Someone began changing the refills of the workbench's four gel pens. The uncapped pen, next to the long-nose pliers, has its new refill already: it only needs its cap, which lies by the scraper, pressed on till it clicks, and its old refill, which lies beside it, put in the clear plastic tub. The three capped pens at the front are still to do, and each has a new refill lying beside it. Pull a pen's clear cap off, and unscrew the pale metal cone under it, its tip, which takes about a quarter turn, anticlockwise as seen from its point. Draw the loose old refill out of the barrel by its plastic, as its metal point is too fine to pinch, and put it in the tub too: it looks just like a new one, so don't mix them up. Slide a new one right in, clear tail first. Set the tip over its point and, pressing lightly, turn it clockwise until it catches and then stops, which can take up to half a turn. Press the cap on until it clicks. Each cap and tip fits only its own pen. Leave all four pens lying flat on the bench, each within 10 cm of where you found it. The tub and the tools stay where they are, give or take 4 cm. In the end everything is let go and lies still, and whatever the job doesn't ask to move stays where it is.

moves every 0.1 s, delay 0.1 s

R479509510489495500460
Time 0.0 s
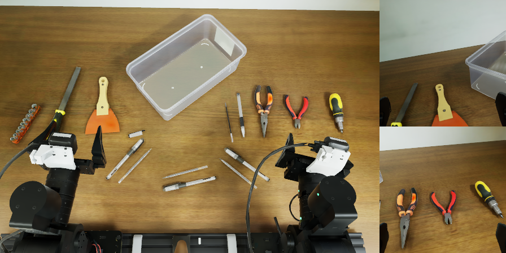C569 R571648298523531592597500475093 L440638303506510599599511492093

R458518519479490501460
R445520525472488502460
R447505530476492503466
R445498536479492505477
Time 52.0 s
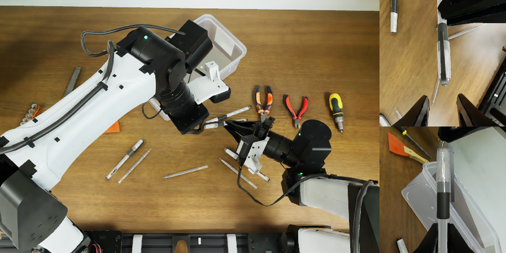C569 R522651309415515551524425562010 L506642303534593487549471418026

L516513506
L513508506
L509506505
L504503503500499501474
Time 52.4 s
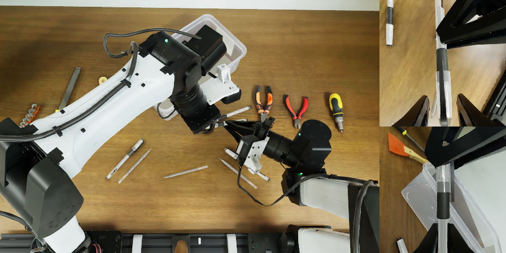C569 R522651309415515551524425562010 L512646304534593486549470418026

L501501501500500501474
L499500501500500501490
L499500501500500501490
L498500501500500501490
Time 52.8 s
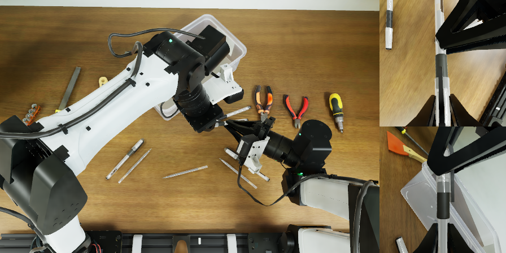C569 R522651309415515551524425562010 L513646305534593486549470418012

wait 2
L496499499
L494497498
L488493496
L481489494
L472484490
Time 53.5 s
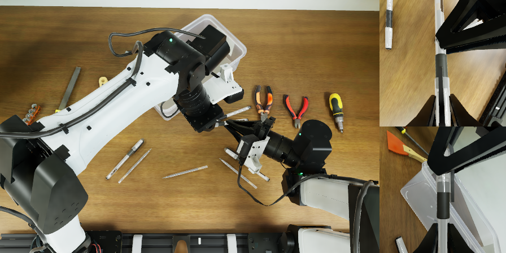C569 R522651309415515551524425562010 L513646304534593486549470418012

L464479486
R501501503 L458503495511501493490
R501501503 L461532505521503487490
R501501502 L461558507525506485490
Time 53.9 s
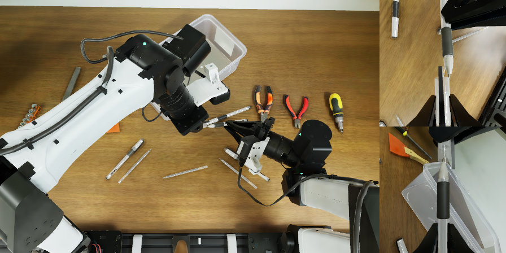C569 R522651309415514550524425562010 L505645304540592494548473416011

L461569504524508485490
L464571501525509484490
L467569498525510484490
L476555491515509490490
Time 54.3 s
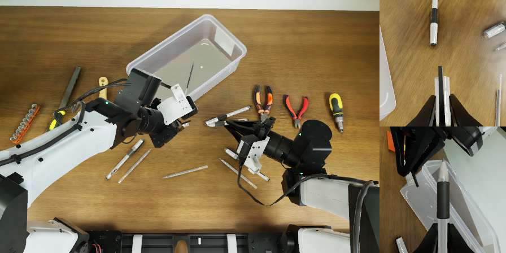C569 R522651309415515551524425561010 L495667312559577523542494409011

L484546484503508497490
L492537484498506500490
L494531489499504500490
L494522489
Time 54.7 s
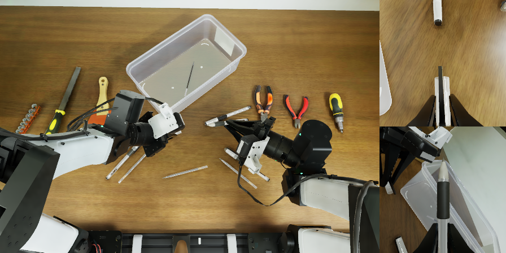C569 R522651309416515551524425561010 L491680312565571526537500407011

L493515488
L493507490
L494505492
L494506491
